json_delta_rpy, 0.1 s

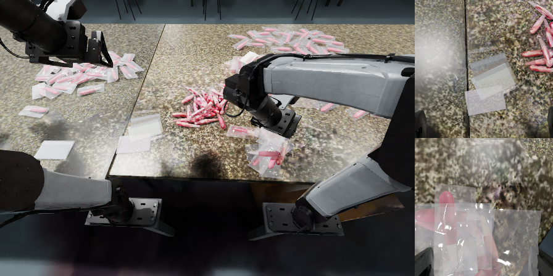R 234 -204 127, 21 -59 -78, -65 -68 34, 75. L 271 300 314, 50 -1 -87, -1 -100 1, 98. Camera -90 0 548, 55 3 -83, 4 -100 -2

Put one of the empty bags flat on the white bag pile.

{"right": {"grip": 0.72}}
